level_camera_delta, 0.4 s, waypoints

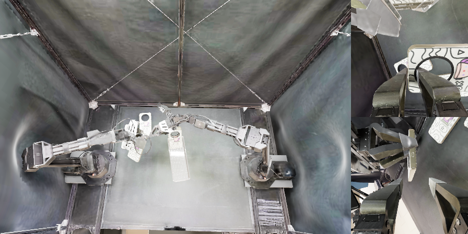R -115 1019 366, -80 58 -19, 48 79 38, 40. L -185 1037 382, 45 81 38, -31 54 -78, 12. Camera 1255, 0 91 42, 100 0 0

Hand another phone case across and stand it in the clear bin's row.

R500499500501500500501 L506494506501500497488
